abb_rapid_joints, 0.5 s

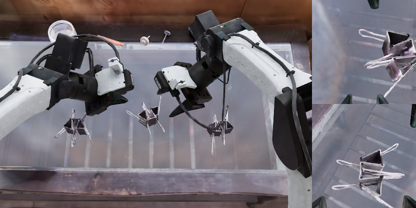R joints 24 124 97 -66 -47 -95, 320 -34 99, -33 65 -68, 89 45 1, 62. L joints -21 102 62 -23 36 50, 339 79 91, 15 -68 -72, -98 -19 -2, 19. Camera -6 1 877, 38 -1 -92, 0 -100 1
T_ROB_R: MoveAbsJ [23.8,124.4,97.2,-65.7,-46.7,-94.6], vmax, fine, tool0;
T_ROB_R: g_MoveTo 61.6;
T_ROB_L: MoveAbsJ [-20.7,101.8,62.1,-22.8,35.5,49.8], vmax, fine, tool0;
T_ROB_L: g_MoveTo 19.0;

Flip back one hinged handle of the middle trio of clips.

T_ROB_R: MoveAbsJ [23.9,127.0,97.8,-64.0,-46.7,-94.3], vmax, fine, tool0;
T_ROB_R: g_MoveTo 61.8;
T_ROB_L: MoveAbsJ [-20.3,101.8,61.1,-23.0,36.3,49.8], vmax, fine, tool0;
T_ROB_L: g_MoveTo 18.2;
